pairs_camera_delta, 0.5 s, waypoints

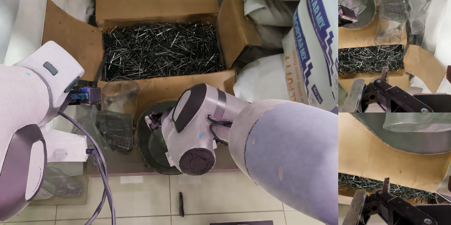R -3 -19 840, -16 -33 93, -92 39 -2, 88. L -209 -37 582, -3 -9 100, -100 2 -2, 88. Camera 1030, 1 -37 -93

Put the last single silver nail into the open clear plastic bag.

R: position x=-1 y=+0 z=-1 rotation rx=+0.0 ry=-0.1 rz=-0.1 grip=-1 | L: grip=+1
